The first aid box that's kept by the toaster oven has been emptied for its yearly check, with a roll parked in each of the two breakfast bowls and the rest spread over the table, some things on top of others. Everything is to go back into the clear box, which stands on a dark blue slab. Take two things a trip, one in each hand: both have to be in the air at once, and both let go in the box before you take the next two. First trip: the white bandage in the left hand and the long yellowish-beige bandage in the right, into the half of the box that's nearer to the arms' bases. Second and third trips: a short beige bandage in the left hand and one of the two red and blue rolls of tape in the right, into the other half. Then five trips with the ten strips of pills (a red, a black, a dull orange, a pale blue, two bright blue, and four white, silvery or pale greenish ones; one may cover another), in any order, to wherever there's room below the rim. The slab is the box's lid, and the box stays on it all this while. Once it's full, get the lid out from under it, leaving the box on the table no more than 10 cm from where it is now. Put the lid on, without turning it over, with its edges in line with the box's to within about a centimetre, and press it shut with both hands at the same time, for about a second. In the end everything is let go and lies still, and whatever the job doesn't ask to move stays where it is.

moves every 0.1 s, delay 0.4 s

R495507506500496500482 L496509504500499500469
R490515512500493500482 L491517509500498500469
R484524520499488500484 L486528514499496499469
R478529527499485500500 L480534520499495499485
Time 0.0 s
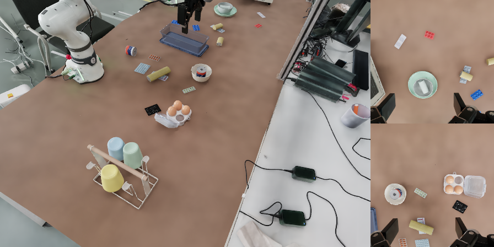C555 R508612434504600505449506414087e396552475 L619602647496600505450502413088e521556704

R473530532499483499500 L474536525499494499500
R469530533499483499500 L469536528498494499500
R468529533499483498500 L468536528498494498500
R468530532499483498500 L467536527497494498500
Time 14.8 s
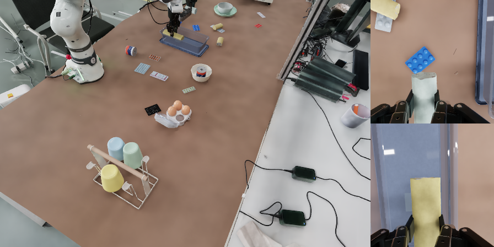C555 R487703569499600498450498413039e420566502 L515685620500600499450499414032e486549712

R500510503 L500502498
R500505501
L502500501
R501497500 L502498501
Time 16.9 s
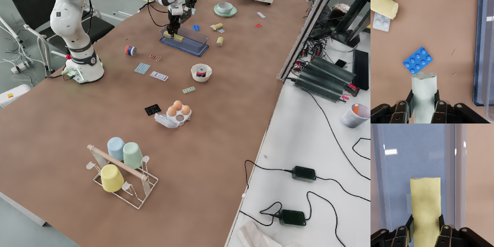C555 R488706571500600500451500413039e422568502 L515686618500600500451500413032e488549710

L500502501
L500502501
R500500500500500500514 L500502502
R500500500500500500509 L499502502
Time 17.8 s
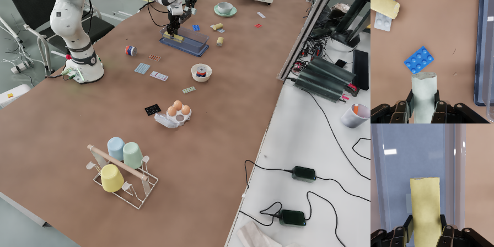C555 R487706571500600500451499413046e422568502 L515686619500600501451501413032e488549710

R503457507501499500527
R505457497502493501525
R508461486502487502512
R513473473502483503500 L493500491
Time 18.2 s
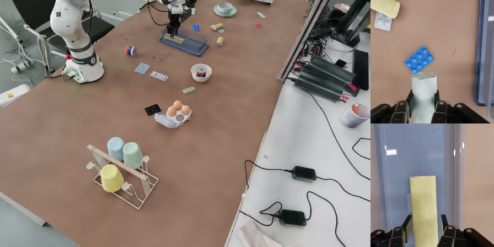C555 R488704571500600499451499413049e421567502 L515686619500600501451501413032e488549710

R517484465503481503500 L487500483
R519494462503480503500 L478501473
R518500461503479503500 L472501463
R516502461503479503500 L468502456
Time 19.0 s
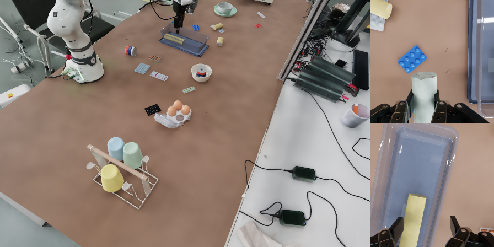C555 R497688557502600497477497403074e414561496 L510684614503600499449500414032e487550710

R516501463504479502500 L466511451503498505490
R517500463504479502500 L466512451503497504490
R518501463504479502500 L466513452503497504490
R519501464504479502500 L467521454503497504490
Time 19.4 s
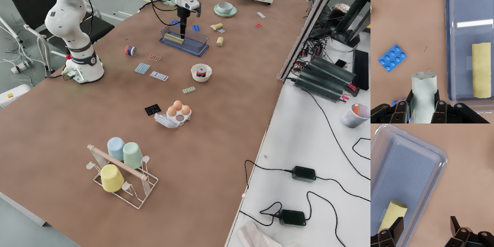C555 R503689543501600497500497400074e415561491 L500683602504600497448500414032e492551702

R520501465503479502500 L469528457503497504490
R522501466503479502500 L479540467503497504490
R524501466503479502500 L487550476503496503490
R526503465504478501500 L496553485503496503490
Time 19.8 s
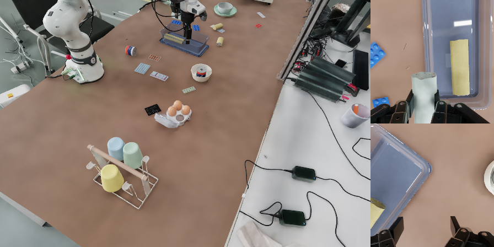C555 R508688531501600497519497402074e416561487 L492684592503600497448499415032e497553694

R528505465504478501500 L499551490502496503490
R528507464504478501500 L500543493501496503490
R529508464503478502500 L501535495501497502490
R530508463503478501500 L499524494501497502490
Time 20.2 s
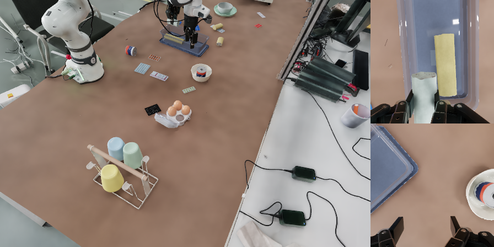C555 R512687518501600497538497408074e416561483 L486692586503600498448500415032e502558684

R530508463503478501500 L498516494500497501490
R524508475503484501500 L497512493500497501490
R523509477503485501500 L497510493500497501490
R521510480502486501500 L497510493500496501490
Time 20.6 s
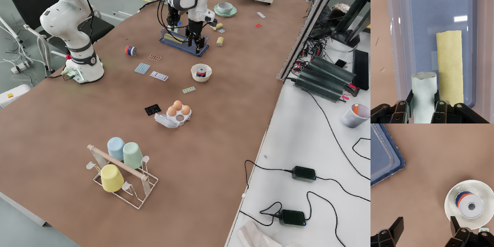C555 R519687505501600498559498419074e418563478 L487702587501600500448500415032e506562677

R521510480502486501500 L498510493500496501490
R517510486503489501500 L498510493500497501490
R516512488503490501500 L498509494
R515514490503491500500 L498506495
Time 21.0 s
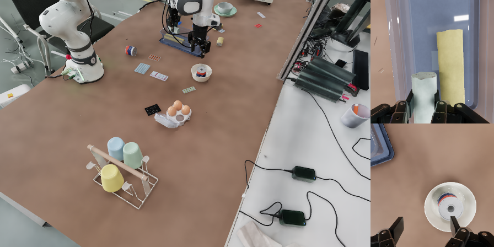C555 R523687496500600498569498428074e420564475 L487703586501600500448500415032e506563676

R514515490503492500500 L499503496
R514514491503492500500 L500499498
R513513493503493500500 L501497500
R513514495503494500500 L501497501
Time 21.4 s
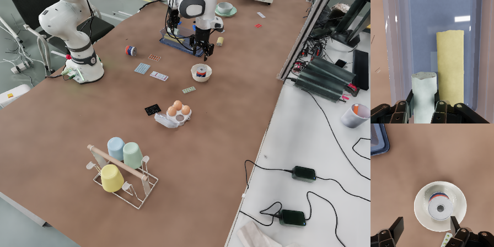C555 R526688492500600498576499435074e422566473 L487705585500600500450500413032e507564674

R512515496502494500500 L501497502
R512517497502494500500 L501497503
R511516497503494500500 L501497503
R511514498503495499500 L501497503
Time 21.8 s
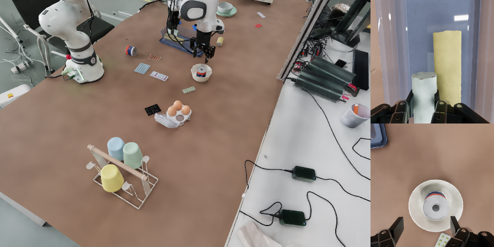C555 R527690489500600498579499439074e423568471 L486706584499600500451500413032e508565673

R511511498503496499500 L501497503
R511509498503497499500 L501497503
R511509499503497499500 L501497503
R511509499503498499500 L501497503
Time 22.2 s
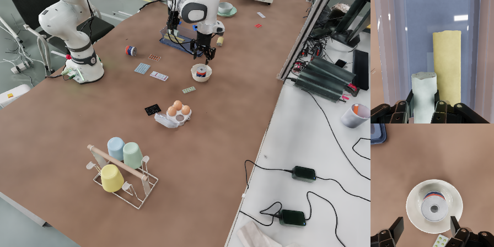C555 R527692488499600498582499442074e425569471 L486706584499600500451499413032e508565673

R509509499503498499500 L501498503
R507507500 L501499504
R504503502 L501500504
R501500503 L500500504
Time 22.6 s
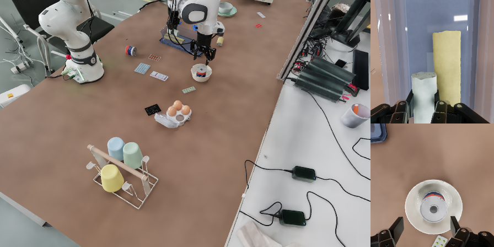C555 R528693488499600498583500444074e425570470 L486706584500600500451499413032e508565673

R499497502 L500500503
R498497501
R497498499
R497498498
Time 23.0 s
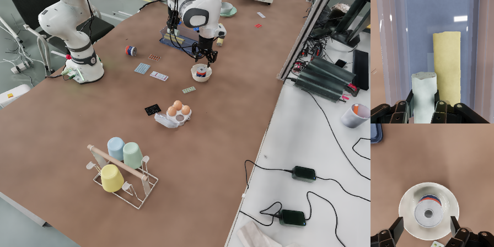C555 R530695487500600501583501445074e427572468 L487705584500600499451500413032e507565674

R497498498
R497498498
R497498498
R497498498
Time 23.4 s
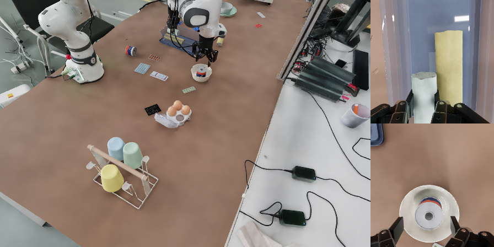C555 R530695488500600501583501445074e427572468 L487705585500600500450500413032e507564674

R497498499
R497499499
R497499499
R496500499
R496500499
R497501499
R498500499
hold
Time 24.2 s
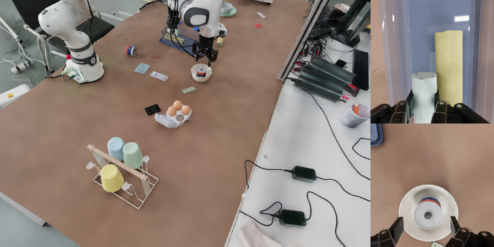C555 R531694488500600501583500445074e427572468 L487705585500600500450500413032e507564674

hold
hold
hold
hold
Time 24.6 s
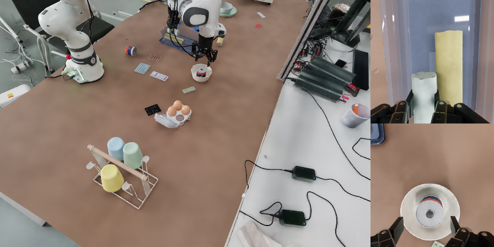C555 R530694488500600500584500445074e427571468 L487705585500600500450500413032e507564674

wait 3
R501510500 L500501499500500501514
R502520499 L500501499500500501512
R503527499 L500501499500500501512
R505531501 L500501499500500501507
R507530505 L498491496
R508527506 L496481492
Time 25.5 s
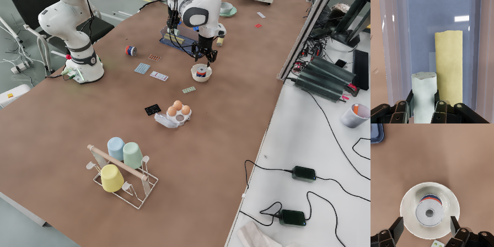C555 R529695487499600500583501445074e427572468 L487705585500600500450500413035e507564674

R509520506 L496467491
R509514506 L497456492
R509509505 L508453495500509499523
R510507505 L518455497500516499523
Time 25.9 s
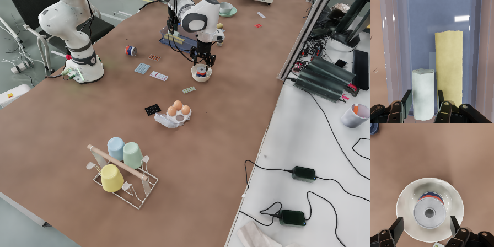C555 R528701486498600500583501445074e428573467 L486705585500600500451500413043e507564674

R510507505 L532466498500521499522
R510507505 L542478498500523500510
R508507504 L547489497501524500500
R507505503 L547496495501524501500
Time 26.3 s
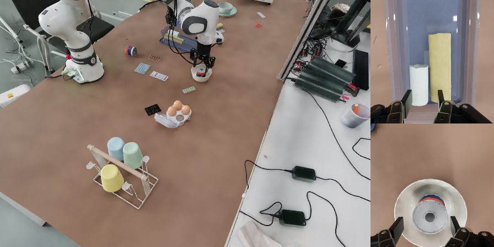C555 R528703486498600500583501445074e430574467 L486694582499600500449499414049e505561679

R506503501 L545499494501525501500
R505501500 L544500492501525501500
R503499500 L544501491501525501500
R500499500 L545502490500525501500
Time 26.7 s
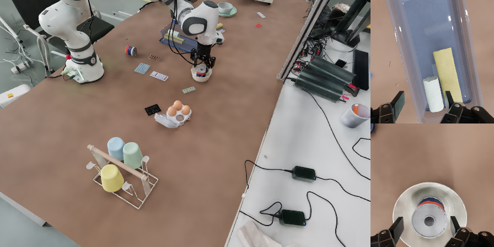C555 R529705487500600500583500445074e430575467 L500686582501600500430501429065e506558684

L546504488500526502500
R498499500 L547506488501526502500
R498499500 L548508487501526501500
R498499499 L549508486501526501500
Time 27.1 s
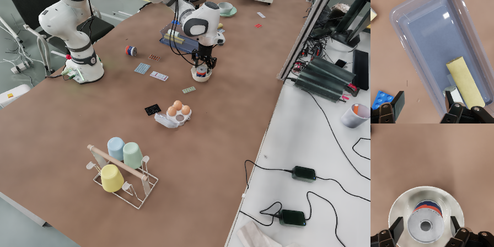C555 R531705487500600501583500445074e431576467 L512685582501600500417501445065e509558685

R498499499 L550509486500526500500
R498499499 L552509486500526500500
R498499499 L553509487501526500500
R498499499 L553509487501526500500
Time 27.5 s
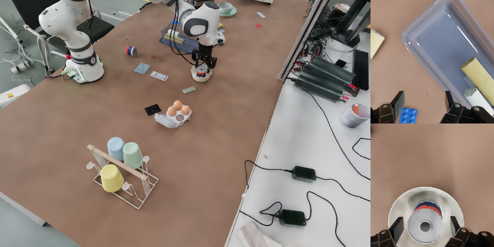C555 R531705488500600501583500445074e431577467 L525684581500600500406500466065e514559685

R498499499 L554509487501526499500
R498499499 L554510486500526499500
L553513487500526499500
L553516487501526500500
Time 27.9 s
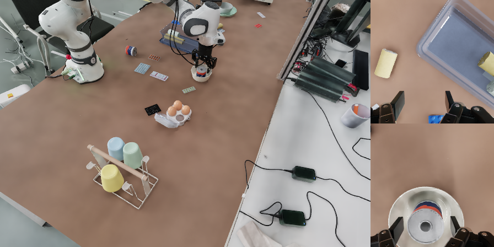C555 R531705488500600501583500445074e431577467 L541684580499600500400499493065e521562684

L546525488501519500500
L539531488501512500500
L530534489501507499500
L521534490501505499500
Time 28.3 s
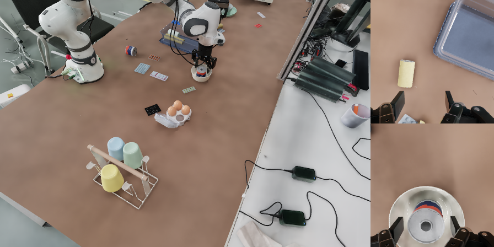C555 R530705487500600500583500445074e431577467 L555684578500600499401500517065e527566683

L515531490500504499500
L512527490499504498500
L511523490499504498500
L511520491499504498500
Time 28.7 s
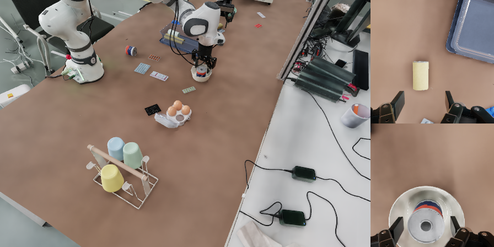C555 R530705487500600500583500445074e431576467 L563689577499600500403499523065e533570681

L510519491500503497500
L510520491500503497500
L509521491499503497500
L508521490499503497500
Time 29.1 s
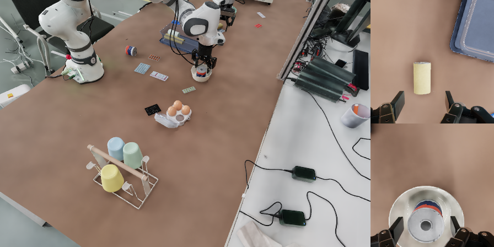C555 R530705487500600500583500445074e431576467 L564695577498600501403497524065e536573680

L508518491499503498500
L508516492500503498500
L508513492500503497500
L508512492499503497500
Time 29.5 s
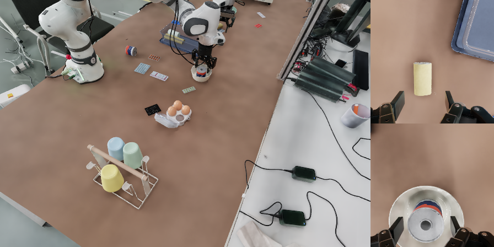C555 R530705487500600500583500445074e431576467 L564697577498600501403498524065e536574679

L508512492499503497500
L508512492500503497500
L506511493
L504509493
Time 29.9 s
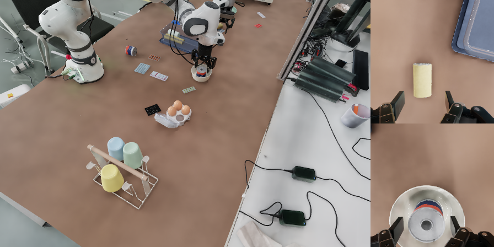C555 R530705487500600500583500445074e431576467 L564698577497600501403497524065e537575678

L502505495
L502501498
L501498500
L501497502
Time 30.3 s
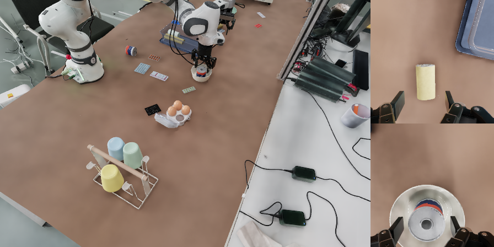C555 R530705487500600500583500445074e431576467 L566700576500600501404500527065e537577677

L500497502
L499497503
L499498503
L499498503
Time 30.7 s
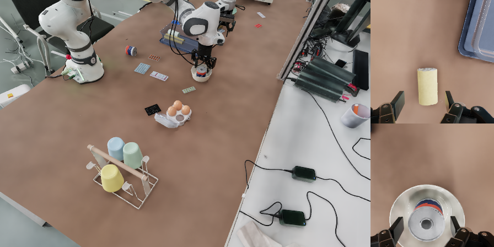C555 R530705487500600500583500445074e431576467 L566702574500600500404500527065e538578676

L499498503
L499498503
L499498503
L499498503
L499498503
L499498503
L499498503
L498499503
L498500504
L498500503
L499500502
hold
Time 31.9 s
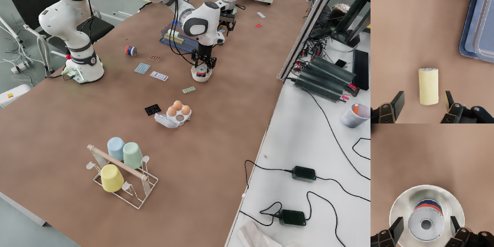C555 R530705487500600500583500445074e431576467 L567701574500600500404500527065e538578676

hold
hold
L500509501
L499518500
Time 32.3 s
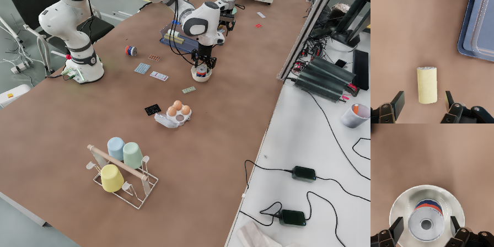C555 R530705487500600500583500445074e431576467 L566701575500600501404500527065e538578676

L499524500
L500527497
L501528493
L501524490
L500522488
L500520488
L501519488
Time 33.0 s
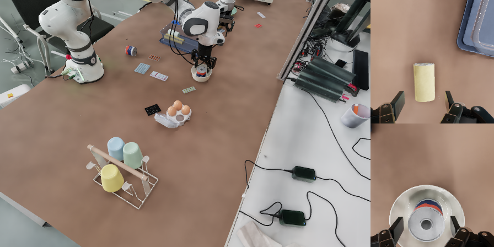C555 R530705487500600500583500445074e431576467 L566705578500600502404500527065e538578676

L501518488
L502519488
L502519488
L502518488
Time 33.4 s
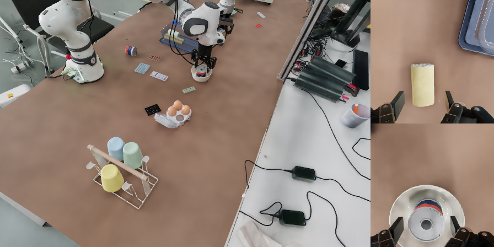C555 R530705487500600500583500445074e431576467 L566708578500600502404499527065e539580675

L501515487
L501513487
L502511487
L502511487
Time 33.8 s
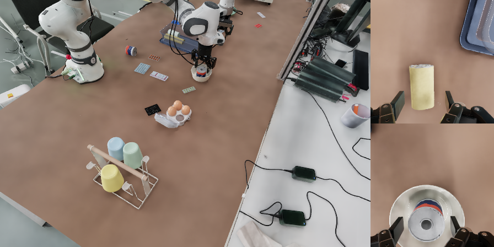C555 R530705487500600500583500445074e431576467 L566711578500600502404499527065e540581675

L503511487
L502510488
L502507490
L502504493
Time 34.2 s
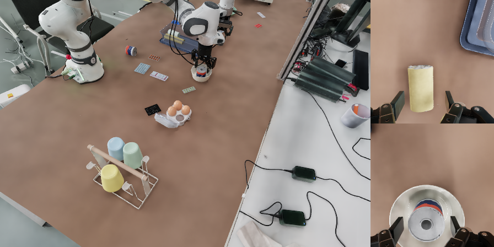C555 R530705487500600500583500445074e431576467 L565712578500600502404499527065e540582674

L502501496
L502498499
L501497501
L500497503
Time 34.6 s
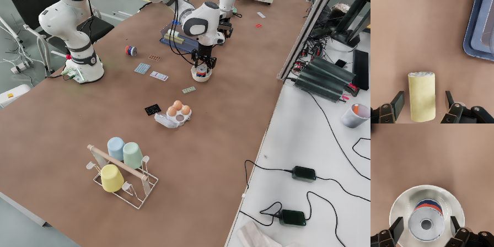C555 R530705487500600500583500445074e431576467 L565714576500600501404500527065e540583673

L499498503
L499498504
L499498503
L499498503
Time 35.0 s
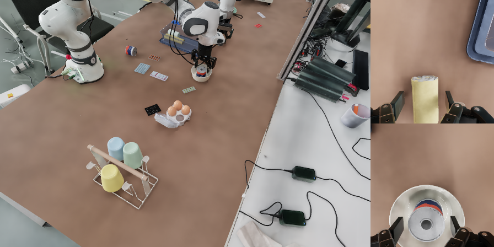C555 R530705487500600500583500445074e431576467 L566715574500600500404500527065e541584672

L499498504
L499498504
L499498504
L499498504
L499498504
L499498503
L499498503
L499498503
L499499502
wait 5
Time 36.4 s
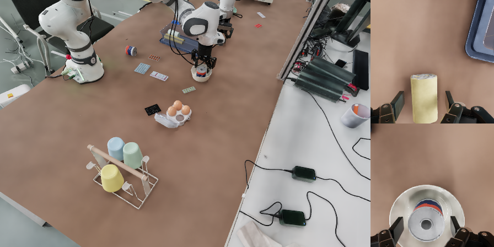C555 R530705487500600500583500445074e431576467 L566714575500600501404500527065e540584672

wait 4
R500500501500500500460 L499500499499500501460
R500500501500500500460 L499500499499500501460
R500500500500500500460 L499500499499500501460
R500500500500501500460 L499500499499500501460
R500501500500501500460 L499500498499500501464
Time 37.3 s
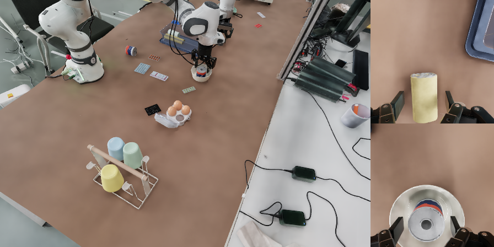C555 R530705487500600500583500445073e431576467 L566714575500600501404500527065e540584672

R500501500500501500460 L499500498499500501465
R500501500500501500460 L499501498499500501466
L499501498499500500467
L499501499500500500467
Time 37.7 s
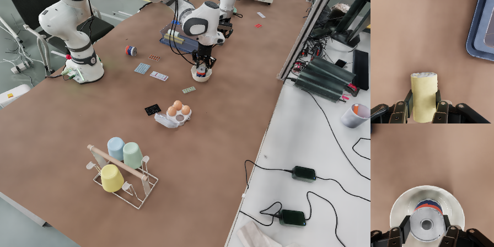C555 R530705487500600500583500445053e431576467 L566714576500600501404500527035e541584673

hold
hold
hold
hold
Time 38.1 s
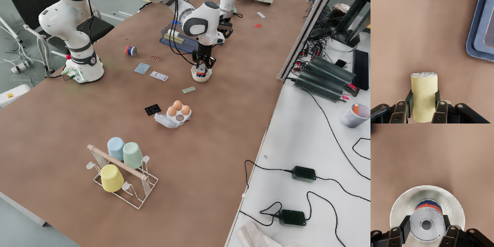C555 R530705487500600500583500445053e431576467 L566714575500600500404500527034e541584673

hold
hold
hold
hold
R500496500 L499490499
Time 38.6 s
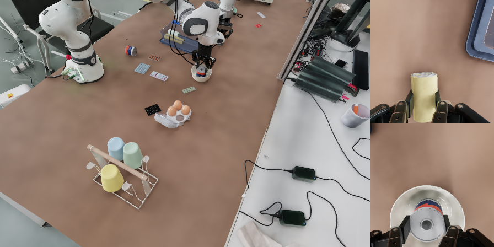C555 R530705487500600500583500444053e431576467 L566714575500600500404500527034e541584673

R500491500 L499479499500499500490
R500483500 L498464500500491500490
R501476499 L499451501501483500490
R501468499 L497444503501476500490
R500463499 L493442504502473499490
R497461499 L484447504502472499490
R496460500498497501490 L475453505502472499490
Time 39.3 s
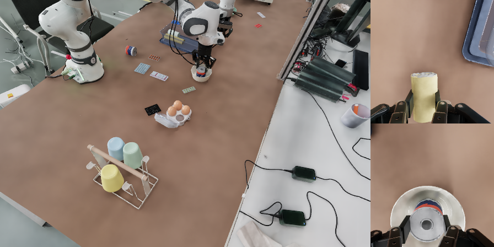C555 R530705488500600501582501443053e431576467 L565711574499600499403499523034e539582673

R495461501499497502490 L466462504502472499490
R494462503499496502490 L461469503502472499490
R493464506499496502490 L457477503502472499490
R493466509499496501490 L456483502502472499490
